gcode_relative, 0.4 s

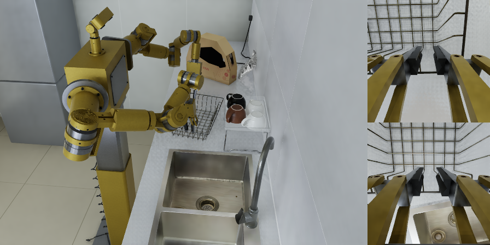R 347 113 69, 7 28 -96, 98 -21 2, 24. L 328 448 68, -6 -22 -97, -98 22 1, 22. Camera 465 -1313 1093, -9 82 -56, 99 10 0

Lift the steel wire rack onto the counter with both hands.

T1 G91 G1 X-0.7 Y0.8 Z0.6 A0.2 B-0.3 C-0.5 S44.6
T2 G91 G1 X0.3 Y-1.0 Z0.0 A0.2 B-0.1 C0.1 S44.5
